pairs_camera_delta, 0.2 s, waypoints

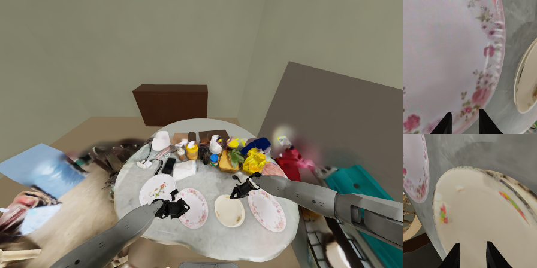R 206 421 748, -68 68 27, 66 41 63, 21. L -86 458 690, 62 45 65, 72 -65 -23, 21. Base. Camera 880, 0 -77 -64

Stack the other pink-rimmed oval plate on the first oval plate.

R: position x=-31 y=-4 z=+1 rotation rx=-0.2 ry=-0.7 rz=-1.0 grip=+1 | L: position x=-31 y=+0 z=-2 rotation rx=-0.1 ry=-1.5 rz=-0.6 grip=+1
